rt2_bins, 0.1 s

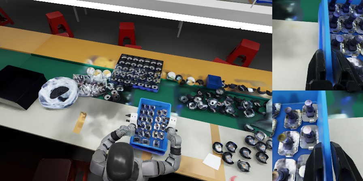R 343 -302 154, 80 -11 -59, -18 -98 -7, 11. L 352 -52 157, 80 -20 -57, -19 -98 7, 11. Camera -130 -46 1120, 62 0 -79, 5 -100 3

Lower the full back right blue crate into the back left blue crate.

0 128 128 128 128 128 128 255 128 128 128 128 128 128 255
